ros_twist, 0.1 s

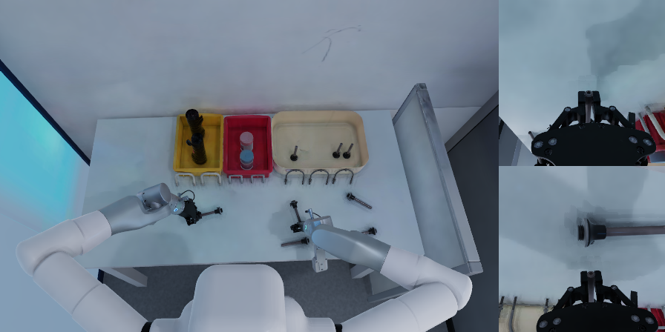R 371 -188 42, 34 11 -93, -29 96 0, 8. L 399 173 41, 7 -36 -93, 97 22 -1, 8. Camera 10 -15 1262, 43 1 -90, 1 -100 0

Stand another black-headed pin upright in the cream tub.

right_twist: {linear: {x: -0.006, y: -0.004, z: -0.020}, angular: {x: 0.00, y: 0.03, z: 0.00}}
right_gripper: {position: 0.000}
left_twist: {linear: {x: -0.010, y: 0.001, z: -0.020}, angular: {x: 0.01, y: 0.03, z: 0.00}}
left_gripper: {position: 0.000}
